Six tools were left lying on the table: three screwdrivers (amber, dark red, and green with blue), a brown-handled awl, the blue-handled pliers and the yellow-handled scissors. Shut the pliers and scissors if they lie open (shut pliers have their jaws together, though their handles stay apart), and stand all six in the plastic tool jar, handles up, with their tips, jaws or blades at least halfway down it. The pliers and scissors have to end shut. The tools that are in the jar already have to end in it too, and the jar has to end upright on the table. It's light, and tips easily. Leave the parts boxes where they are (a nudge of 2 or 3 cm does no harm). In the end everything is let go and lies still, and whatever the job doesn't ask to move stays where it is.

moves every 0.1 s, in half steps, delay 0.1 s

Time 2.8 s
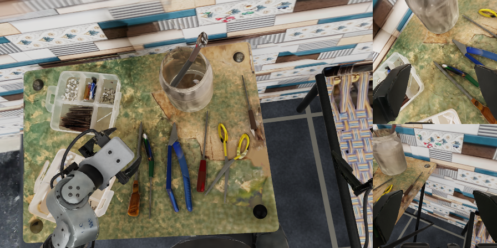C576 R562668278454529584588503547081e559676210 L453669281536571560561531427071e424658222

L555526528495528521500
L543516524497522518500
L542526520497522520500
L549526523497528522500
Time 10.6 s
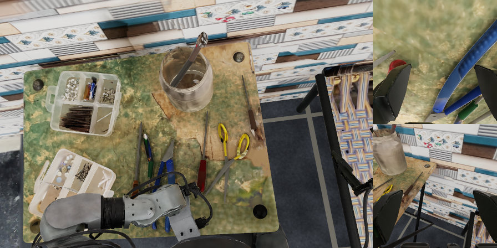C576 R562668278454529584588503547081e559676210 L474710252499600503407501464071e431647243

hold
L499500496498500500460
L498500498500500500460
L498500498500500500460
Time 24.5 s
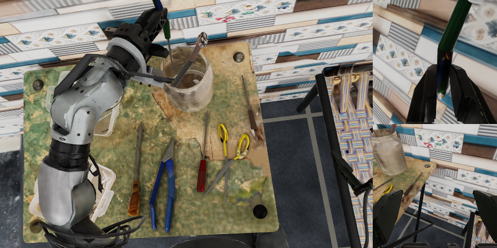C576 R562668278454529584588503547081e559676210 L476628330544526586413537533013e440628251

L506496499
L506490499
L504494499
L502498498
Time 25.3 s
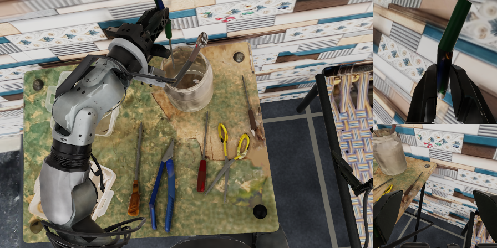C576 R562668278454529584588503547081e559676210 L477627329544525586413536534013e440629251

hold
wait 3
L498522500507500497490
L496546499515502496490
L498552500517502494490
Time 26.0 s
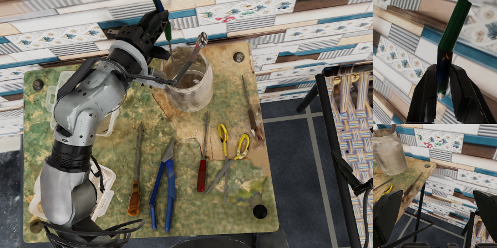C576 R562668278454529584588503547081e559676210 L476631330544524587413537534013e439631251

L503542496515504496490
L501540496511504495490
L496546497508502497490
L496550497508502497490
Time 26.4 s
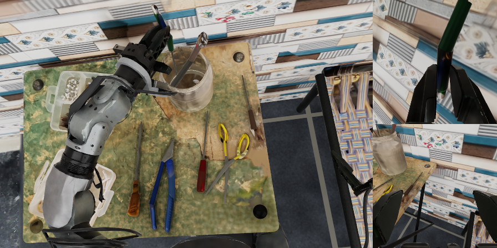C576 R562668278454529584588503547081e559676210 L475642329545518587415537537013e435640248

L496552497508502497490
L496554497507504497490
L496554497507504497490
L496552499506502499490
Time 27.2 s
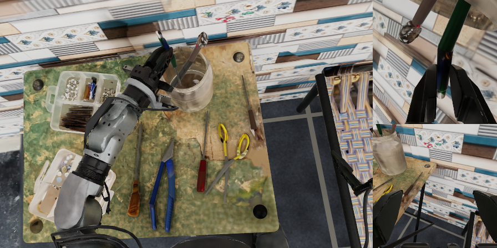C576 R562668278454529584588503547081e559676210 L474661328548513587417538540013e435651246

L496520499
L498520500502500500490
L496516499
L496514499
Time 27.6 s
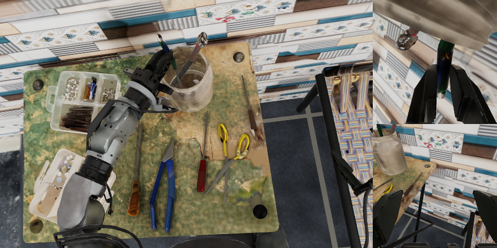C576 R562668278454529584588503547081e559676210 L473664328548512587417539541013e435652245

L498514500
L498516500
L498516500502500500490
L498512500
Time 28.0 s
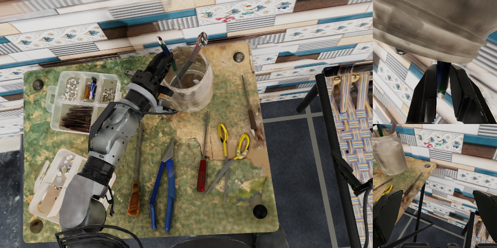C576 R562668278454529584588503547081e559676210 L473667328548511587417539541013e436654245

L498506500
hold
hold
hold
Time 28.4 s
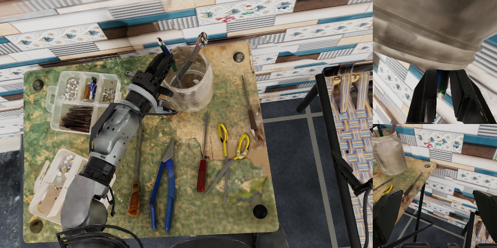C576 R562668278454529584588503547081e559676210 L473668328548511587417538541013e436654245

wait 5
L500500500500500500518
L500500500500500500518
L500500500500500500514
hold
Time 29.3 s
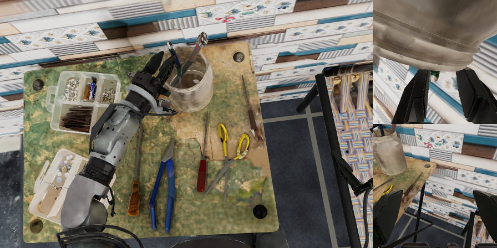C576 R562668278454529584588503547081e559676210 L473668328548511587417538541028e436654245

hold
hold
hold
L490484482
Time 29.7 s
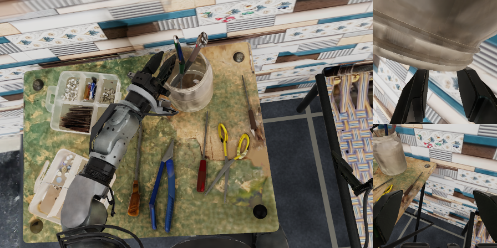C576 R562668278454529584588503547081e559676210 L473668328548510587417538541030e435654245

L481468465
L483456449494502499500
L494452443490502499500
L507476451475500505500
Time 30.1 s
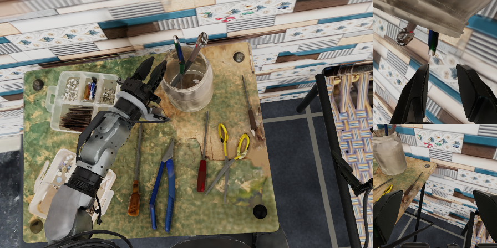C576 R562668278454529584588503547081e559676210 L468663322547513587416536539030e430651240

L518500458464500509500
L522522457458498512500
L515536452456496514500
L513546439455496516540
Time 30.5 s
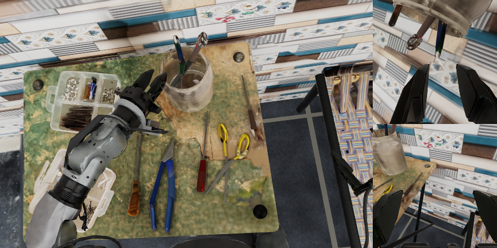C576 R562668278454529584588503547081e559676210 L469663315543534584412537530030e426645237

L510548431455496516540
L508536447468498510539
L508532445473498508520
L503536438470496510508
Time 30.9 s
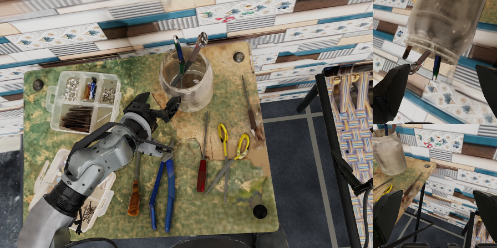C576 R562668278454529584588503547081e559676210 L470670305537555575408535520077e425642235

L501536437470496510500
L502540432470498510500
L496542427468496510500
L497542425468496510500
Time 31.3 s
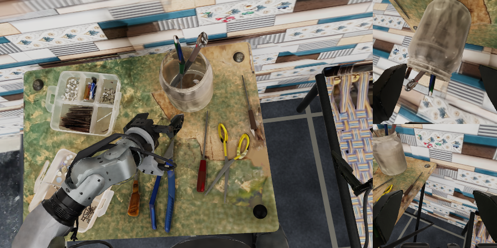C576 R562668278454529584588503547081e559676210 L469675294531569566406531512081e423640232

L497540423468496510500
L495540421468496510500
L494540418468496510500
L494540418468496510500
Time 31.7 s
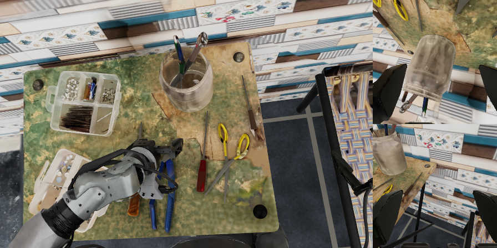C576 R562668278454529584588503547081e559676210 L468682282524581553403525504081e422639229

L492540416466496509500
L490538418466494509500
L490538418466494511500
L488538415464494511500e496510487
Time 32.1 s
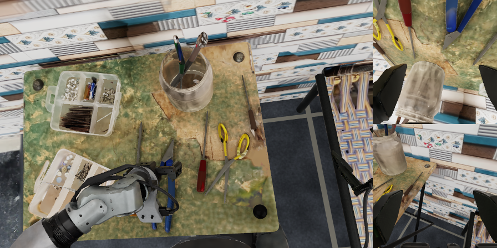C576 R562668278454529584588503547081e559676210 L466687269517591539402519498081e421638226

L490532426468496510500
L491524438470496510500
L492518446472496510500
L492522446470494510500
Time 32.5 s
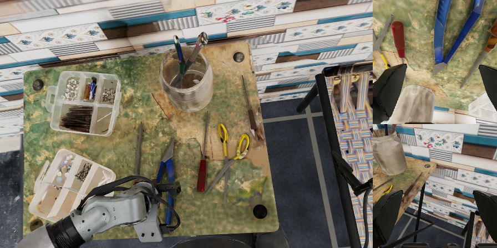C576 R562668278454529584588503547081e559676210 L464692258510597523401512492081e420639224

L492520454477496507500
L495518461479498505500
L495518465481498505500
L497516467481498505500
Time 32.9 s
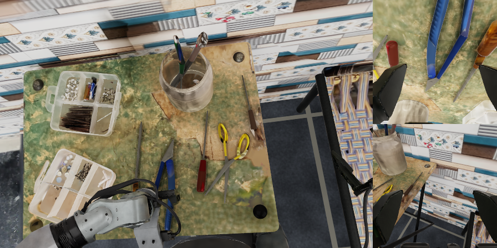C576 R562668278454529584588503547081e559676210 L463695252505599512401506489081e420640225

L496514471483498504500
L495512475486498502500
L495512477488498502500
L495512477487498504500
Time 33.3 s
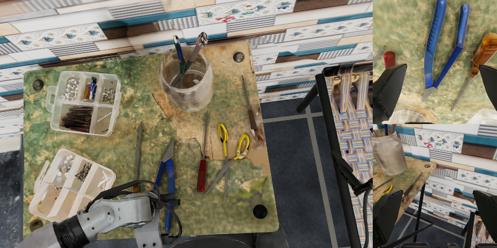C576 R562668278454529584588503547081e559676210 L463696249503600506401504488081e421641226

L497512477487498504500
L499512480488498502500
L498508484490498501500
L498506486492498501500
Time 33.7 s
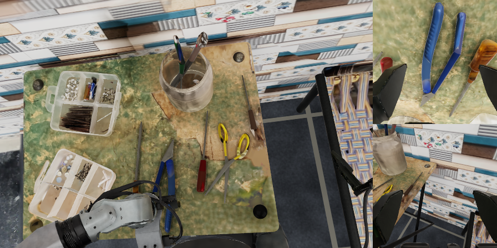C576 R562668278454529584588503547081e559676210 L462697247501600503401501487081e421642226

L498506488494498501500
L498506488
L500504488
L499502492
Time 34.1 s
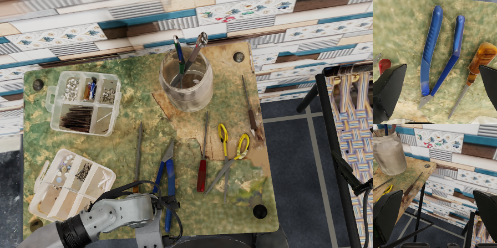C576 R562668278454529584588503547081e559676210 L462698247501600501401501486081e421642226

L501502494
L501502496
hold
hold
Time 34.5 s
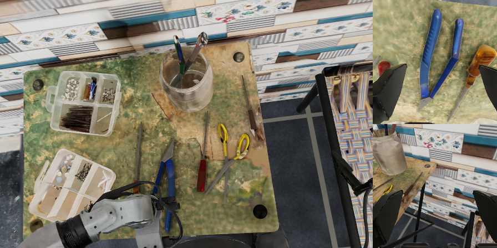C576 R562668278454529584588503547081e559676210 L462698246500600500401500486081e421643226

hold
L503530496
L503558492
L500558498
L495546507
L495540509
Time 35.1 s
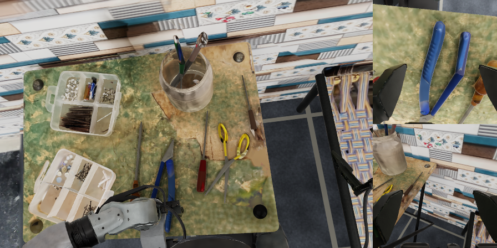C576 R562668278454529584588503547081e559676210 L463706244501600498401501486081e422647226

L495534507
L495524505
L495514505
L495508503
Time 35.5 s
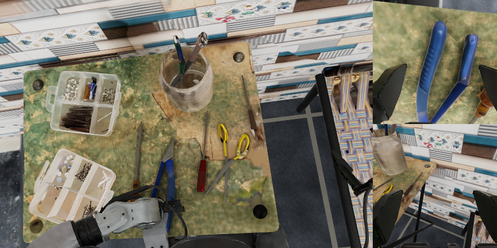C576 R562668278454529584588503547081e559676210 L463711244501600498401501486081e422650227

L497504504502500500460
L497502504502500500460
L497502504502500500460
L497502504502500500460
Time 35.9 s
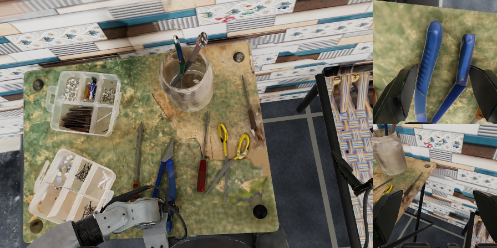C576 R562668278454529584588503547081e559676210 L463712244501600499401501486056e422650227

L497502504502500500460
L497500504502500500460
L497482504
L497462504
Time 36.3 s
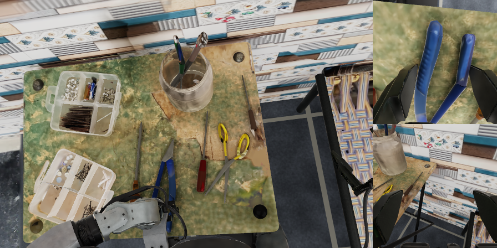C576 R562668278454529584588503547081e559676210 L463712244501600499401501486056e422650226

L503442505501496496490
L514434504499492490490
L517438507494480483490
L523442511492472475490
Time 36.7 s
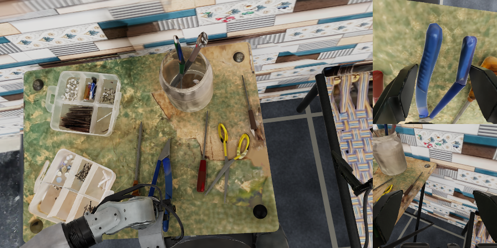C576 R562668278454529584588503547081e559676210 L462703245503600498402502482056e421644225

L530438518490466470490
L533434523490464468490
L536426527490464468490
L538422532490464468490
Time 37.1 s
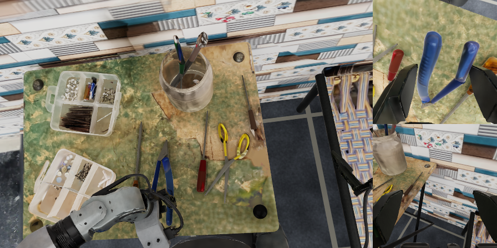C576 R562668278454529584588503547081e559676210 L466693247519598494409515462056e420639224

L541414536493464467490
L543410540491464466490
L544404545491464466490
L546402549491466466490
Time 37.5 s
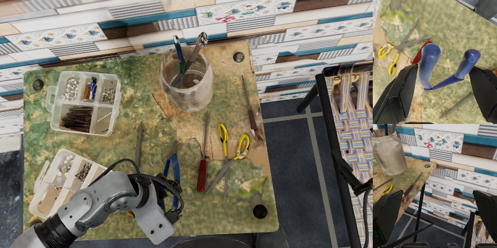C576 R562668278454529584588503547081e559676210 L473679253538592494422528443056e420636225

L543400551491466466490
L543398553491466466490
L540396556491464464490
L540396558491464464490
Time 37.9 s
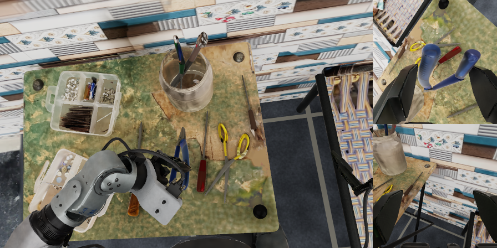C576 R562668278454529584588503547081e559676210 L481663261555584497441536428056e422635230

L538398562489464464490
L537396566491466464490
L531400569491466462490
L528400571491466462490
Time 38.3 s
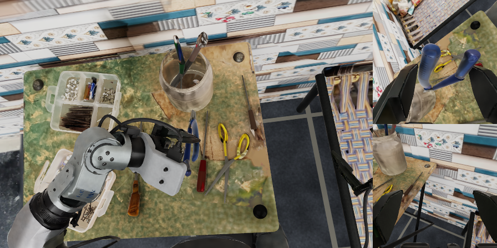C576 R562668278454529584588503547081e559676210 L488647271570572503464539416056e426633238

L524404570492466460490
L522406572492468460490
L514414571492468460490
L512416570492470460490
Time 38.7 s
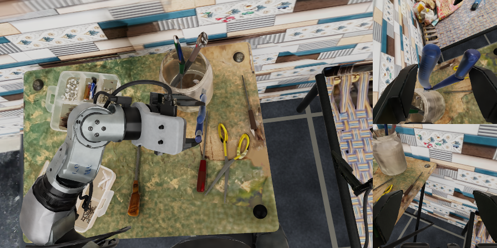C576 R562668278454529584588503547081e559676210 L493634283581557513489537408055e432631244

L506422568492470460490
L505426565492472460490
L499436563492472460490
L496440558492472460490
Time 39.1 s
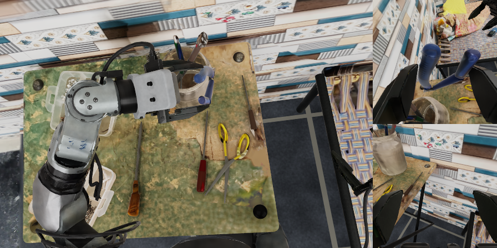C576 R562668278454529584588503547081e559676210 L494625295588541524513528405055e437630249

L490450553490474458490
L489460551488476458490e516518514
L486472542488478460490
L483476534491478464490
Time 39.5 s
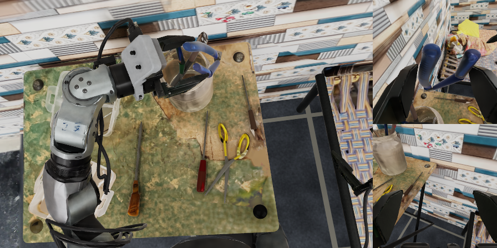C576 R562668278454529584588503547081e559676210 L493622305590525535534512407055e439633251

L485474522496484473490
L495476509499492478490
L497478506503496482490
L495484503502496486490
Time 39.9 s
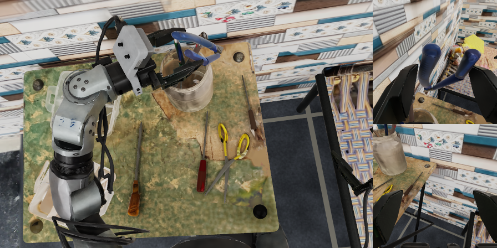C576 R562668278454529584588503547081e559676210 L489624310588516544545499411055e440637252

L500478500506498489490
L500476498506498489490
L500476498506500489490
L502476498506500489490
